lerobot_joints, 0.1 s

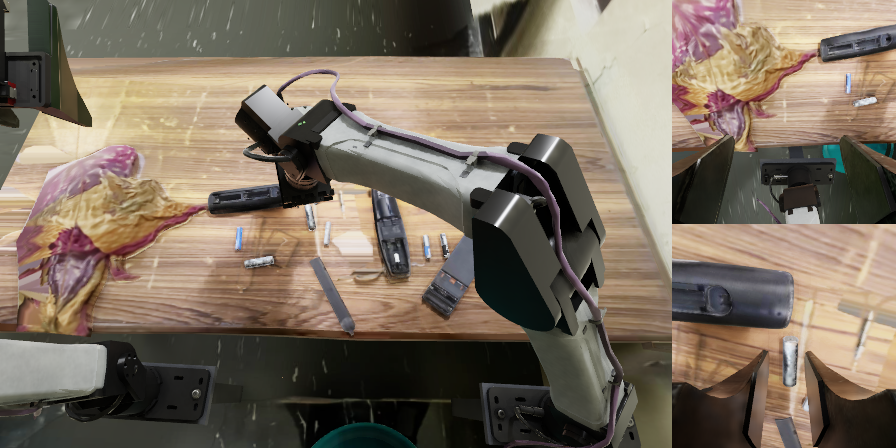R joints 53 132 110 -45 13 36, 324 87 41, 41 16 -90, 26 -96 -5, 29. L joints 11 86 109 -86 6 9, 278 355 295, 46 -2 -89, 1 -100 3, 87. Camera 8 0 594, 44 5 -90, 6 -100 -2
{"right_j1.pos": 52.6, "right_j2.pos": 131.5, "right_j3.pos": 109.6, "right_j4.pos": -45.5, "right_j5.pos": 13.2, "right_j6.pos": 35.6, "right_grip.pos": 33, "left_j1.pos": 11.5, "left_j2.pos": 86.1, "left_j3.pos": 109.1, "left_j4.pos": -86.5, "left_j5.pos": 6.4, "left_j6.pos": 9.2, "left_grip.pos": 100}

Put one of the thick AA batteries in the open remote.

{"right_j1.pos": 52.2, "right_j2.pos": 132.5, "right_j3.pos": 112.7, "right_j4.pos": -49.0, "right_j5.pos": 12.9, "right_j6.pos": 36.4, "right_grip.pos": 33, "left_j1.pos": 11.5, "left_j2.pos": 86.1, "left_j3.pos": 109.1, "left_j4.pos": -86.5, "left_j5.pos": 6.4, "left_j6.pos": 9.2, "left_grip.pos": 100}
